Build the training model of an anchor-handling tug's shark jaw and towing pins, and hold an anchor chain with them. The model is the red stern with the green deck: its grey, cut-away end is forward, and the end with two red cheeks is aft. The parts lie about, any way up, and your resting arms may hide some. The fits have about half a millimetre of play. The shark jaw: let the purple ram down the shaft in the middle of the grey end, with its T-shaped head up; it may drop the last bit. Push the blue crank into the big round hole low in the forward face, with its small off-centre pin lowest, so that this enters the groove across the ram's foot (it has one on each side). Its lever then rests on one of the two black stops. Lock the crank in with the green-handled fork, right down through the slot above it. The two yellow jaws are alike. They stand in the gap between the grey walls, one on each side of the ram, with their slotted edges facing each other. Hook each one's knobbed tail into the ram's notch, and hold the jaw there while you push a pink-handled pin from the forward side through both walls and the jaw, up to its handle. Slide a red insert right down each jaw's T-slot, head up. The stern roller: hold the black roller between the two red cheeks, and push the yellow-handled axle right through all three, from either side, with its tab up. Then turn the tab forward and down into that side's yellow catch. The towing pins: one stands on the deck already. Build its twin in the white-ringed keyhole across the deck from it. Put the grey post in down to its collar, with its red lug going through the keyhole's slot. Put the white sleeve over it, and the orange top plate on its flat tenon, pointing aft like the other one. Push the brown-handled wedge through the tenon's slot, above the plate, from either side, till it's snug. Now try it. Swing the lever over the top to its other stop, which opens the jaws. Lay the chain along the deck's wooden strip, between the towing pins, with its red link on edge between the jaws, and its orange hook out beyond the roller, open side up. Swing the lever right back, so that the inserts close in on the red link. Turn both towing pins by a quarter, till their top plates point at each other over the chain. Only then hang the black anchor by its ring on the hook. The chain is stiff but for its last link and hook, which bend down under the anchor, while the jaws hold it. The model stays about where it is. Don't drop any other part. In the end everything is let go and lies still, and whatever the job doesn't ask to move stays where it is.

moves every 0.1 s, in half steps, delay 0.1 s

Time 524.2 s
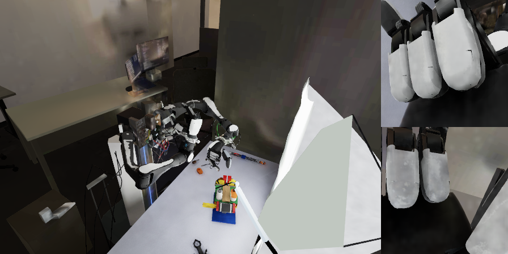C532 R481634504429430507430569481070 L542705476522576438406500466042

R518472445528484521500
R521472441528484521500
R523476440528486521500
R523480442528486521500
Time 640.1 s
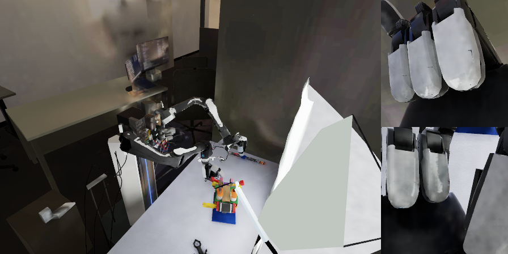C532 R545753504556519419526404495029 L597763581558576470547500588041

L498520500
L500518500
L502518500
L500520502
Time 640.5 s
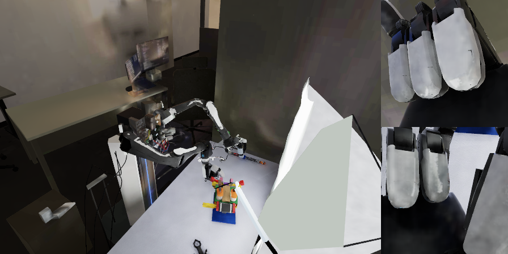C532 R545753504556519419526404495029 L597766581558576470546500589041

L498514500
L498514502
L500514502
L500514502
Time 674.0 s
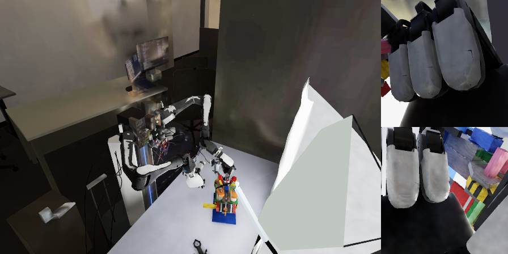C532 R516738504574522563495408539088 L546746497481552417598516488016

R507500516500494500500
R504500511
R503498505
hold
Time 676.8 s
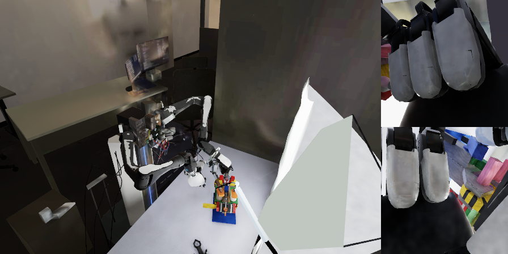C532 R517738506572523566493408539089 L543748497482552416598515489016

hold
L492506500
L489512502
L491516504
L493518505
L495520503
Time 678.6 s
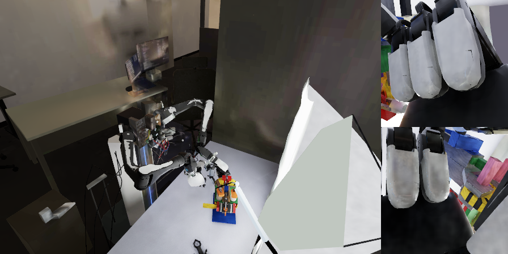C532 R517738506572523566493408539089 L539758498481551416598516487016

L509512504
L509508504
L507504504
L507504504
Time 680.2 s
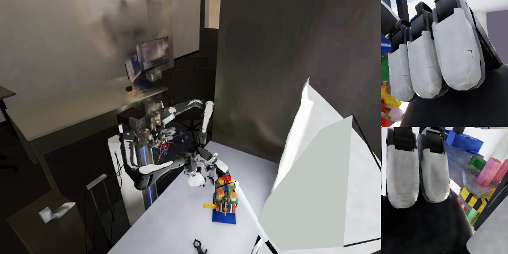C532 R517738506572523566493408539089 L539760500481553418598517488027

L510456502496500499506
R500494480497500497500 L509452506497500497505
R500488461493500494500 L509448506
R507478438488500491500 L505462503
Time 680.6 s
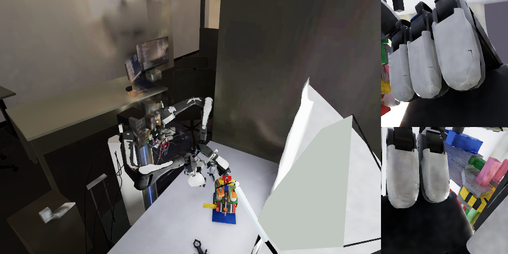C532 R517738505571523566492409540089 L540754501481553418598516488029

R510472426486498491500 L507478497
R511474433488500491500 L503488495
R509470432490502490500 L502492492
R505468429488500489500 L500492492
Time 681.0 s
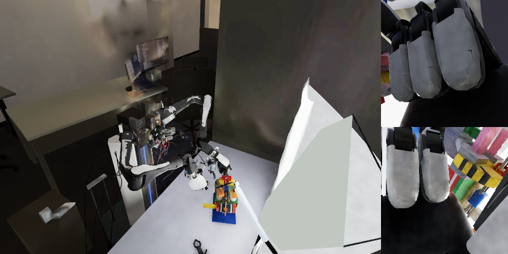C532 R518733494571524566486413547089 L541751502482553417598516489030

R506466428488502489500 L502492492
R504462427490504492500 L501494494
R500460426490506492500 L501496496
R501462429490508492500
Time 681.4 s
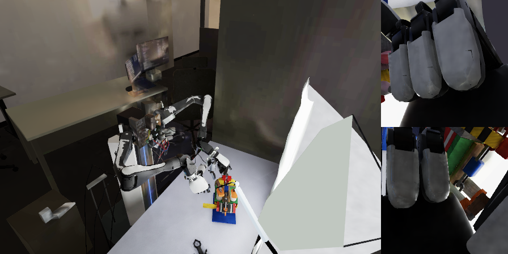C532 R519727481572525565480418554089 L541750502482553417598515488030

R497464428490508492500
R498464426490510492500
R497466428492512492500
R500472426491514494500
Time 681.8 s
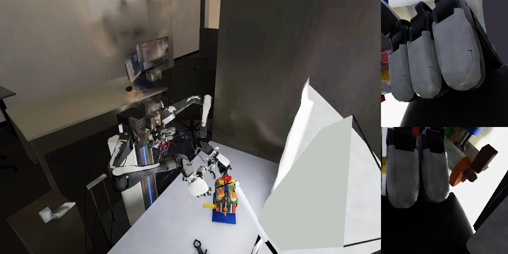C532 R519720469576525560478423560089 L541750501482553417598515488030

R500474424491516494500
R503476421493516494500
R506484417491516494500
R511494414491518496500
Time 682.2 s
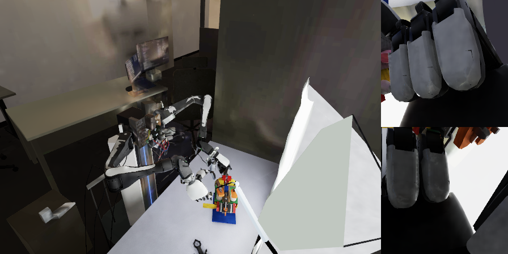C532 R519716458580526554479427565089 L541750501482552417598515488030

R509498422491516496500
R518510428491512494500
R526524430491510494500
R523528440493508496500
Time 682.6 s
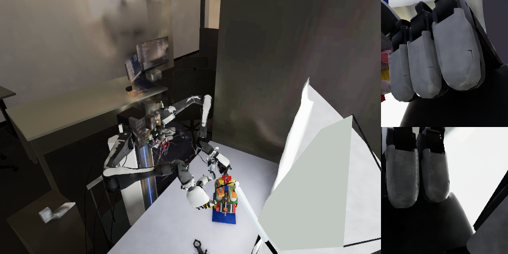C532 R523716442586525544483433572089 L541750501482552417598515488030

R520534455491506496500
R520536474489504494500
R513536487490502498500
R508534493
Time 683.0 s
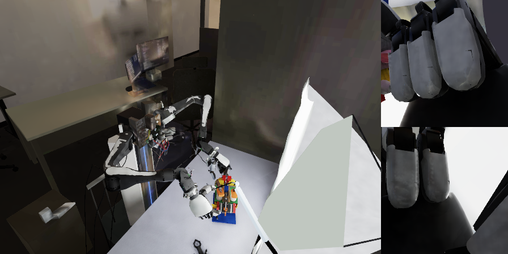C532 R527721433589524538484438577089 L541750501482552417598515488030

R507528497
R505526497
R505516497
R503514497
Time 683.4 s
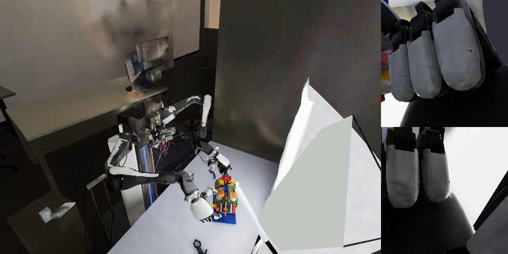C532 R528726433589525538484439578089 L541750501482552417598515488030

R505514497
R503518497
R505518497
R503516497
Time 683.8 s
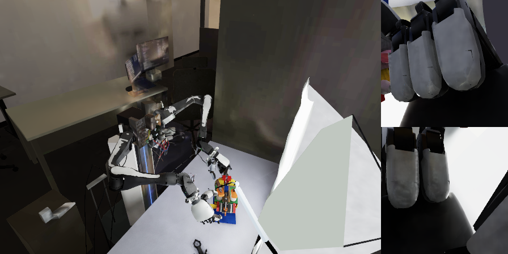C532 R529728433589525538484439578089 L541750501482552417598515488030

R502510498
R500506498
hold
hold
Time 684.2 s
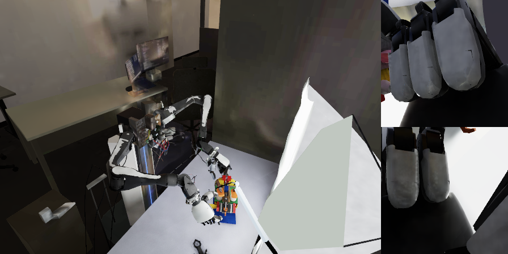C532 R529730432589525538484439578089 L541750501482552417598515488030

hold
R509500498
R515498497
R523498497
R528498494
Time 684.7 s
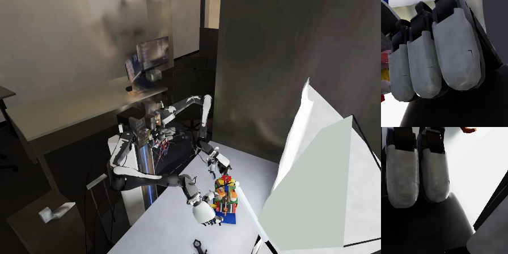C532 R531730432589525537484440578089 L541750501482552417598515488030

R531498497
R531498499
R520498502
R517498506
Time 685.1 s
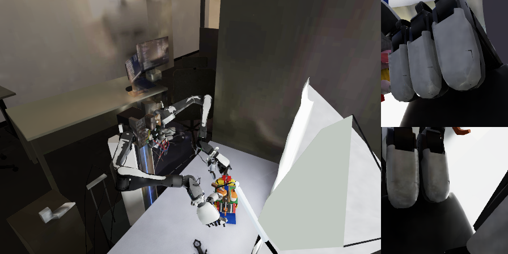C532 R535730430589525537485440578089 L541750501482552417598515488030

R517498508
R519498508
R515498507
R512498509
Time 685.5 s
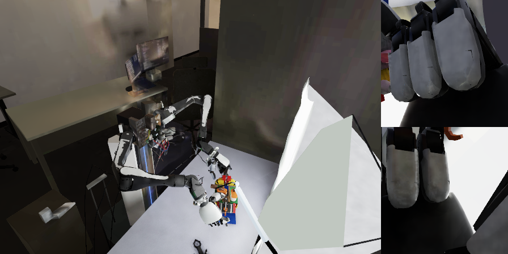C532 R538730431589525537485440579089 L541750501482552417598515488030

R514496509
R514496511
R512496513
R508498510
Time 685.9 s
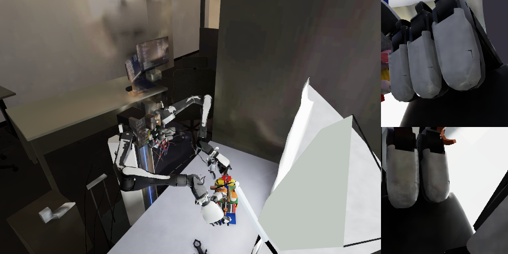C532 R540730431589526537485440579089 L541750501482552417598515488030

R506498510
R504496509
R503496507
R503496507
R503496507
R503498505
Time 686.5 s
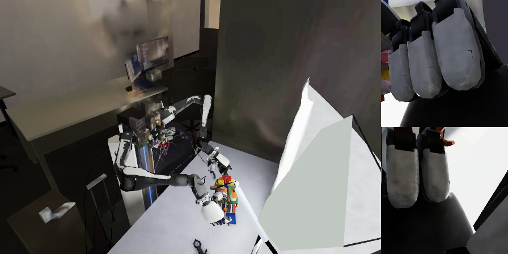C532 R540730432589526536485440579089 L541750501482552417598515488030

R503498505
R503498505
R501498504
R501498504
R502498502
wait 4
R499496494
R499496487
R495484476
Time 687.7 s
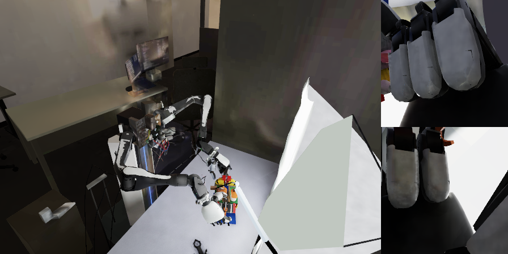C532 R541730432589526537485440579089 L541750501482552417598515488030

R491476467
R488470463
R487470458500506498500
R495466458498502508460
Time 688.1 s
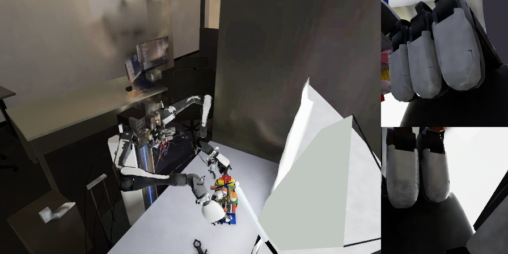C532 R540726430588525540482439577089 L541750501482552417598515488030

R501468459496500518460
R533466472496502518472
R556470490498500520488
R562476505498498520500
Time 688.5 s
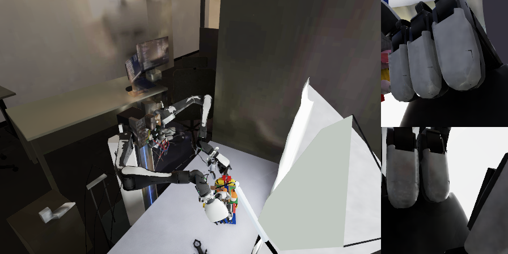C532 R543719426584533542485439578054 L541750501482552417598515488030

R568482515498498520500
R569492521497496522500
R567496521497498522500
R542500513497500514500
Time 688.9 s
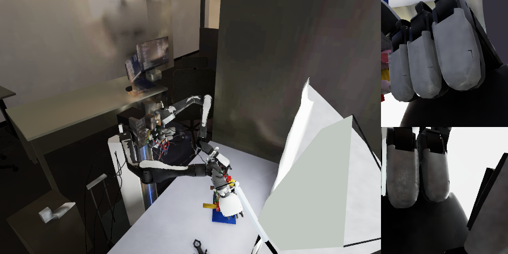C532 R556715429577544546489438578053 L541750501482552417598515488030

R522520513497500516500
R506540510497498524500
R500538498498502520500
R493536496500504510500
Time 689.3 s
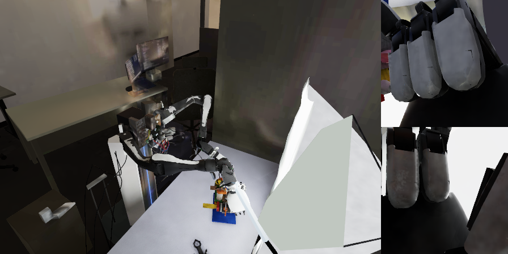C532 R562716433572551548491439578053 L541750501482552417598515488030

R483536494499502506500
R478538489497502505500
R479530485497504505500
R479526483497504505500
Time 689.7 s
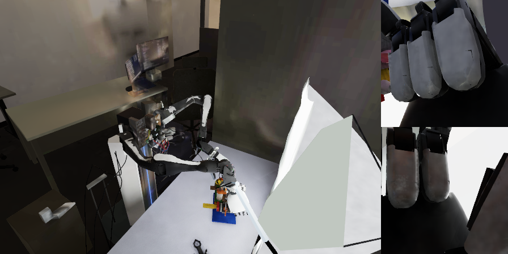C532 R562720435571551548492438578053 L541750501482552417598515488030

R479524483499502506500
R479528485498502508500
R479530483497504505500
R479530485497504505500
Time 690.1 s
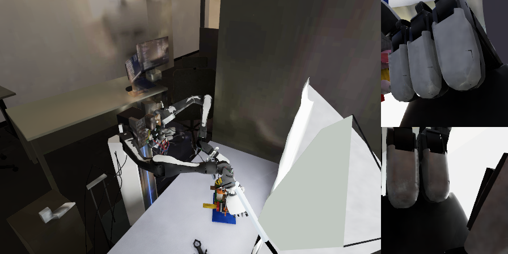C532 R561722435571552548492438578053 L541750501482552417598515488030

R479524485499502506500
R483518482499502506500
R486514481497504505500
R487512483497504505500
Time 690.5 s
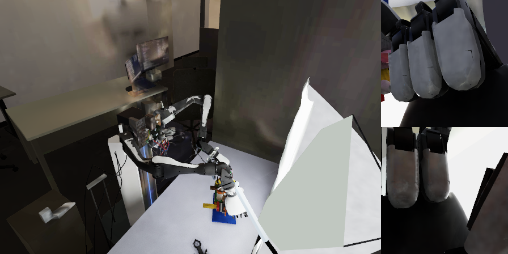C532 R560724435571551548492438578053 L541750501482552417598515488030

R485514484497504505500
R487512485499504506500
R488512487499502506500
R490510490
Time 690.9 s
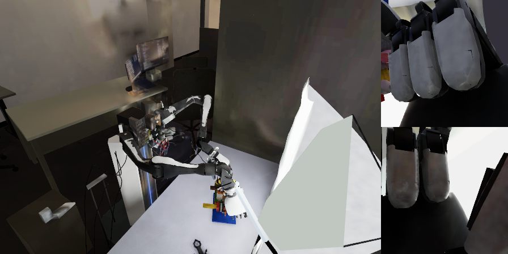C532 R560724435571551548493438578053 L541750501482552417598515488030

R492508492
R491508494
R493508494
R493506496
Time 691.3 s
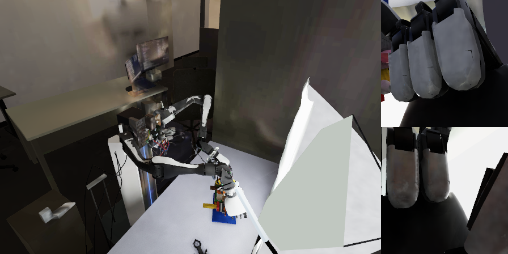C532 R559724434571552548493438578053 L541750501482552417598515488030

R495506497
R498506500
R500504502
R501502506
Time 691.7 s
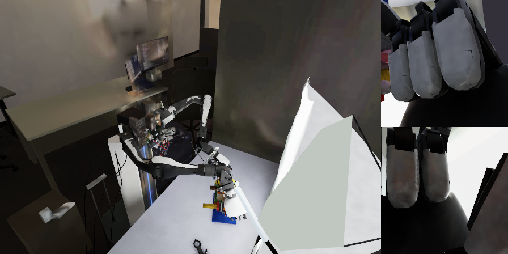C532 R558725433571553546495439579053 L541750501482552417598515488030

R503498505
R505496505
R503496505
R503496503
R503496503
R503496503
R503496503
R495496503
R485498501
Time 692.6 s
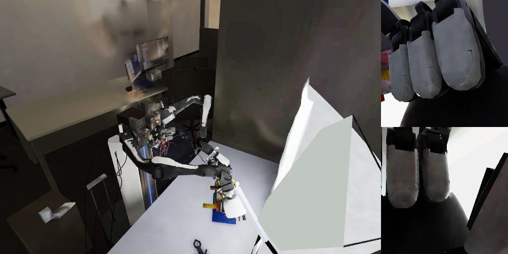C532 R558725432571554546495439579052 L541750501482552417598515488030

R476498497
R473498494
R470498496
R470496496
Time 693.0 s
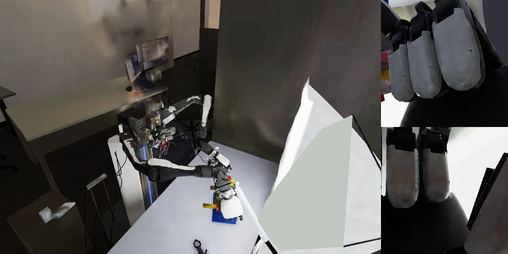C532 R554726432570554546495439579052 L541750501482552417598515488030

R469496499
R472496504
R483494502
R489494504
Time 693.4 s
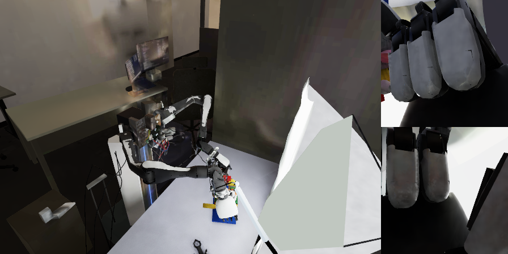C532 R549726432570554546495439579052 L541750501482552417598515488030

R491494504
R490494506
R493494505
R495494503
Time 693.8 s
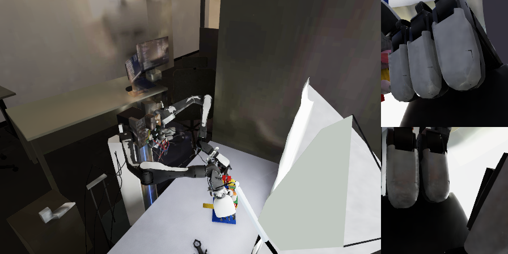C532 R546726433570554547495439579052 L541750501482552417598515488030

R497494505
R497494505
R496494507
R498494508
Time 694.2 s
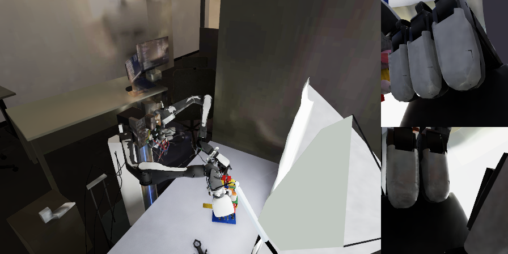C532 R545726434570555546496439579052 L541750501482552417598515488030

R503494507
R505494505
R505494505
R505494505
R505494505
R503494505
R503496505
R501498504
R501498504
R501498504
R502498502
R502498502
R502498502
R502498502
R502498502
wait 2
R501494496
R501490488
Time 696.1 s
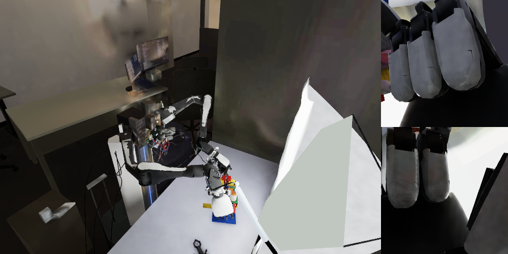C532 R544726434570555546496439579052 L541750501482552417598515488030

R499478487
R497466487
R496460483
R493464476
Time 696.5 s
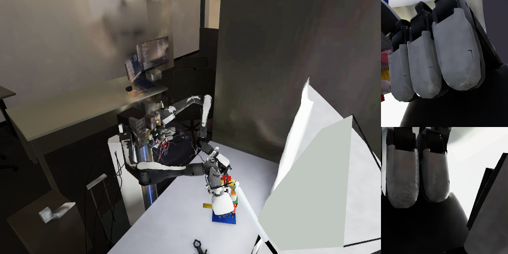C532 R544721435569554548494438578052 L541750501482552417598515488030

R493478476492500500500
R492490480487494503500
R486498481481488504500
R481498475475484501500
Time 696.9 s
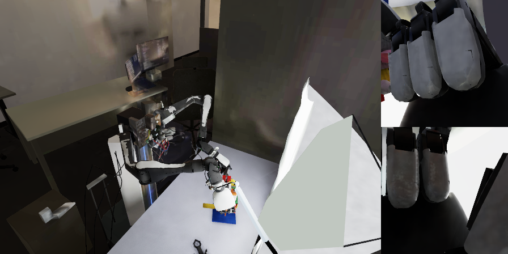C532 R544716435567555551489440579052 L541750501482552417598515488030

R472504478473480500500
R465508474471478500500
R457514472470478497500
R453516473470478496500
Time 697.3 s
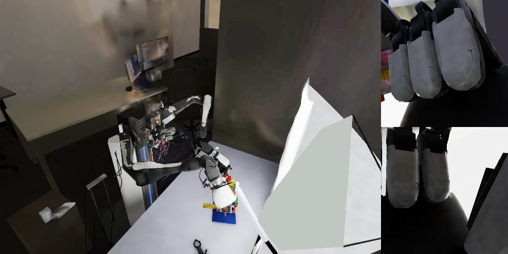C532 R540715436558562552473454585052 L541750501482552417598515488030

R447524472470478497500
R445524470470480497500
R445526470470480496500
R444526467468480495500
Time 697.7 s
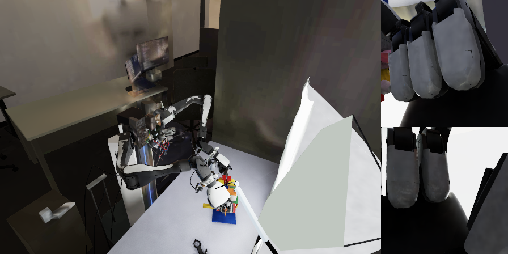C532 R532718435552569551455471585052 L541750501482552417598515488030

R444528465468480497500
R444528465468482497500
R447528464466482497500
R445528463466482497500
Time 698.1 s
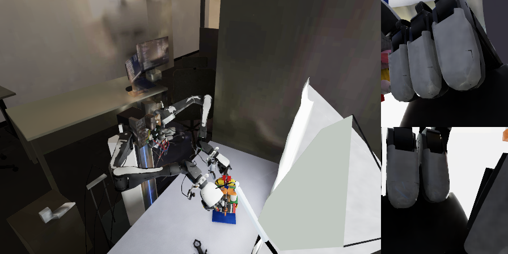C532 R524722433546577545440490579052 L541750501482552417598515488030

R447528462466482499500
R447528460465482501500
R452528459463482500500
R452526459463482500500
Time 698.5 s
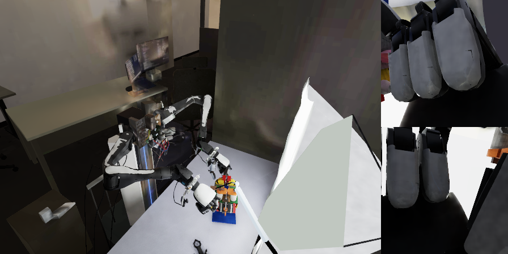C532 R516727430542583535428508569052 L541750501482552417598515488030

R454528457463482502500
R457528456462482504500
R458526456462484504500
R462524457462484504500
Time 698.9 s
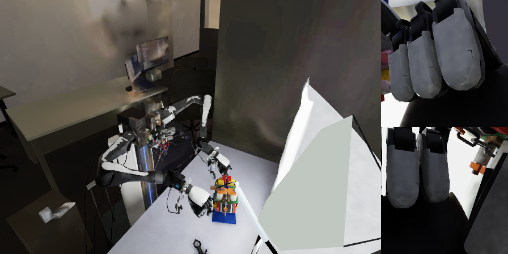C532 R510732426539589522419521554052 L541750501482552417598515488030

R467526454460482506500
R470526450459482507500
R473526455461482508500
R478526458463482508500
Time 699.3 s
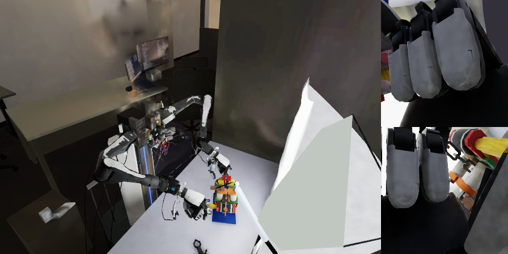C532 R505737422533594507411529535052 L541750501482552417598515488030

R482528459463482510500
R486528460463482510500
R491530467464480513500
R494530470464478513500
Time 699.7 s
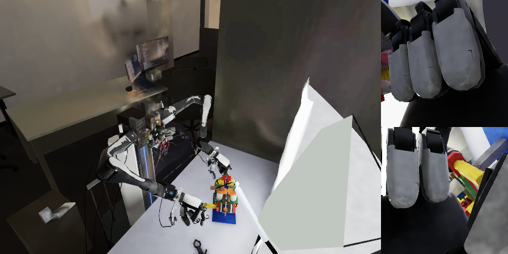C532 R501743417526596491405528517052 L541750501482552417598515488030

R500532473466476513500
R502536474468476515500
R503536476470476516500
R507534479472476514500
